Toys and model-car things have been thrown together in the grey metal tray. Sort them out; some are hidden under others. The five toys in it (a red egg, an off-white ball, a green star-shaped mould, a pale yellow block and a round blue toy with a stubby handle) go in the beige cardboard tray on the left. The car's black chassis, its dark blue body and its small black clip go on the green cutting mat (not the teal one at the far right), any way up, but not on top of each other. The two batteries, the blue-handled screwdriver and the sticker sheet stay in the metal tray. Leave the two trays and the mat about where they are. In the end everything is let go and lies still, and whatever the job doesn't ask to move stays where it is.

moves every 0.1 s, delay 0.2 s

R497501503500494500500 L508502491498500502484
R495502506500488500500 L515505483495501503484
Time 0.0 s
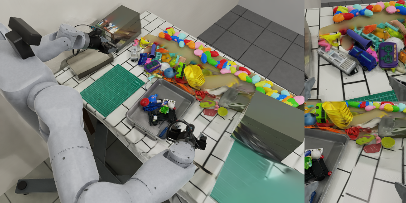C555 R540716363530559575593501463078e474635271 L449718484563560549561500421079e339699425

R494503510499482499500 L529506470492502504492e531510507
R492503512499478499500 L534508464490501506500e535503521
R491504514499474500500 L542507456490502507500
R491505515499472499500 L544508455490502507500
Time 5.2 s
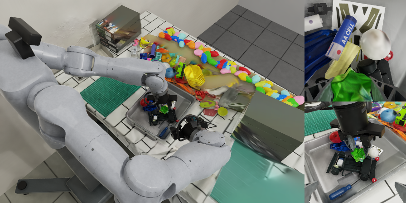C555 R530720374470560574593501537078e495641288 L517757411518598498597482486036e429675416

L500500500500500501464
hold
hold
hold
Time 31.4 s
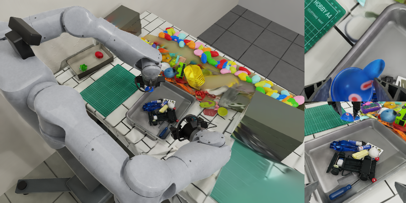C555 R530720374470560574593501537078e495641288 L495743437494597525600505505037e434636430

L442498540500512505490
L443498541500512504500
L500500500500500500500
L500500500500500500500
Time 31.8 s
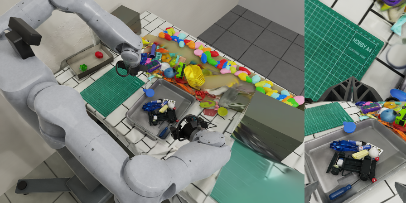C555 R530720374470560574593501537078e495641288 L474739452494597525598510485000e423623445

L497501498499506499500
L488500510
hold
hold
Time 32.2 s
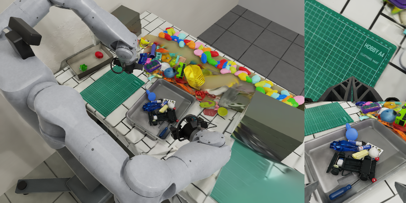C555 R530720374470560574593501537078e495641288 L471739454494597525598511483000e420621448

hold
L506500496498494499540
L512502492496488499540
L520504487493482498540
L526505482491477497531
L530505480491473496517
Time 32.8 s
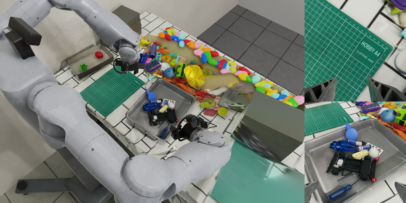C555 R530720374470560574593501537078e495641288 L474739452492598520599509495038e421623447

L532506479490472496506
L532507478489472495500
L532508479490472495500
L529509480490474496500
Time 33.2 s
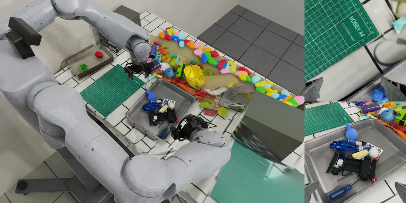C555 R530720374470560574593501537078e495641288 L486741445493600503594505533062e424633446

L527509480490476497500
L521507485493481498500
L516505488495486498500
L508503492497493498500
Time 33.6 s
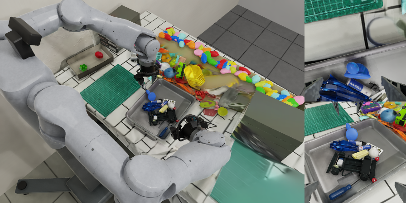C555 R530720374470560574593501537078e495641288 L497744438500599489576507564062e426643443

L503502496
hold
hold
hold
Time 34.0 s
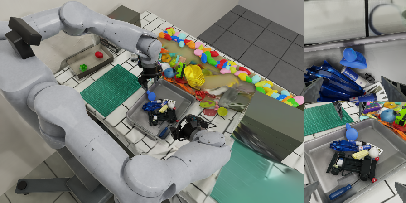C555 R530720374470560574593501537078e495641288 L500745436503599486570508571062e427646442

hold
L499508498502505498500
L499515498504511496500
L497521497503510497500
L498522498502506497500
L499523498501503499500
L499523497
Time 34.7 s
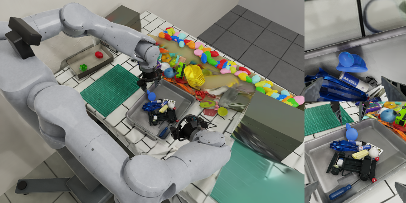C555 R530720374470560574593501537078e495641288 L501751435507599489578501563062e427648442

L500519497
L500514497
L501511498
L501511498
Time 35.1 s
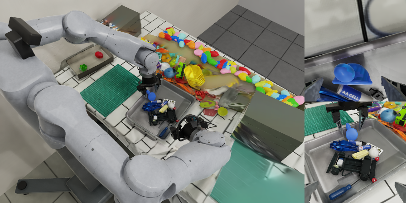C555 R530720374470560574593501537078e495641288 L500758434507599490579501562062e428654439

L500507498
L499503499
hold
hold
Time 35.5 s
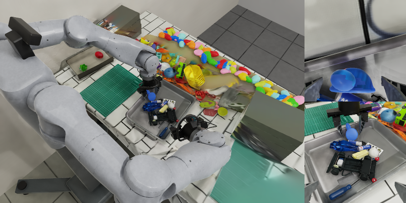C555 R530720374470560574593501537078e495641288 L501762434507599489579501562062e428657437

L500500500501501500460
L500500500501501500460
L500500500500500500460
L501500500500500500460
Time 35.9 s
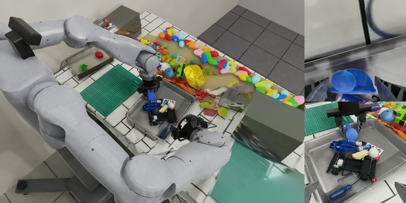C555 R530720374470560574593501537078e495641288 L500762434507599490579501561046e428657437

L501500500500500500460
L500500499500500500460
hold
hold
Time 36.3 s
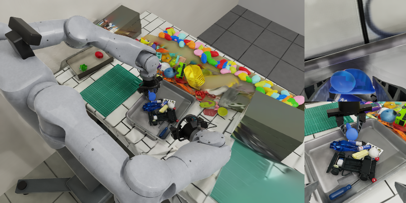C555 R530720374470560574593501537078e495641288 L501762434507599490579501561043e428657437

hold
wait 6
L500489500
L500478500
L499463502501500501490
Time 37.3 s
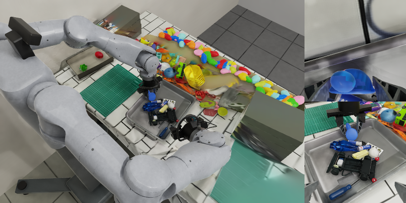C555 R530720374470560574593501537078e495641288 L501761434507599490579501561043e428656437

L496454503502499503490
L480455513504497506490
L464461522506496508490
L452478529505496508490
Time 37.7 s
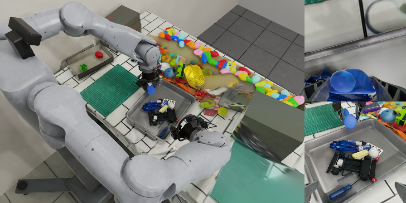C555 R530720374470560574593501537078e495641288 L498747435503600492577502563043e426645443

L447492532504497508490
L442500534504496508490
L443500534505496508490
L442500533504496508490e477476514
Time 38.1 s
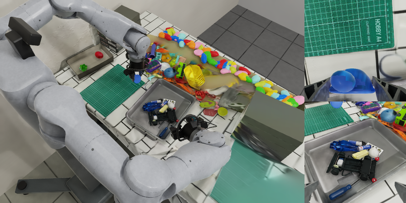C555 R530720374470560574593501537078e495641288 L479739446492600499573506568043e417632453

L442500533504496507490e478476511
L442499536505497508490
L442499534505497508490
L442499533505496508490
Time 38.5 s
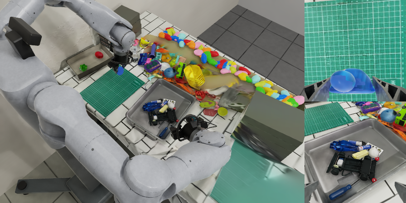C555 R530720374470560574593501537078e495641288 L456739460481598505568509573043e407624459

L442500533504496508490
L443500533504496507490e483485503
L442500532504496507490e486485501
L442499534505496508490
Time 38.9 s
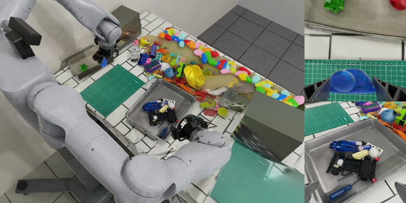C555 R530720374470560574593501537078e495641288 L433739474471595510563512577043e398620463

L442500533504496508490
L445511530504495508490
L447521527505495509490
L460534518504496509490e511528504
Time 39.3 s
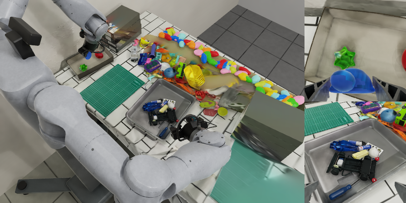C555 R530720374470560574593501537078e495641288 L410739487460591514557513581043e393617464

L472542510503496508490e519537502
L485536504502498506490
L491528501502499504490
L496520500
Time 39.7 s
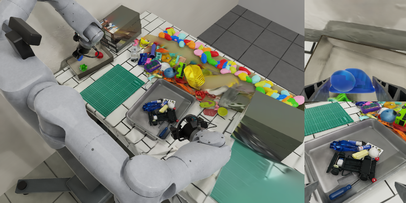C555 R530720374470560574593501537078e495641288 L396752495450585516550513585043e395627466

L497517498
L498509499
L500504498e506502497
L501501499e506499497
